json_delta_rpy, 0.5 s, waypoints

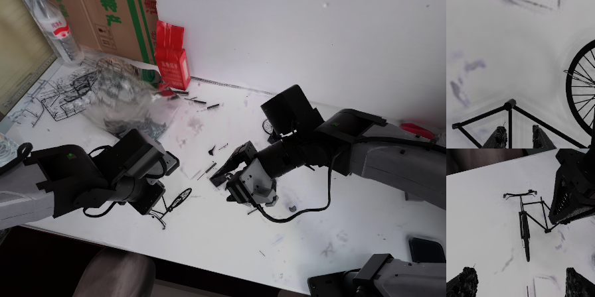R 225 -130 151, -11 78 -62, 73 49 48, 54. L 269 24 52, 22 -25 -94, -73 -69 1, 18. Camera 78 -73 576, 48 -14 -87, -15 -99 7

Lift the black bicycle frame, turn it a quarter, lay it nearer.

{"right": {"position": {"x": -0.2, "y": -0.1, "z": 0.0}, "grip": 0.57}, "left": {"position": {"x": -0.7, "y": 8.9, "z": -18.2}, "rotation": {"roll": 1.7, "pitch": 0.8, "yaw": 0.5}}}
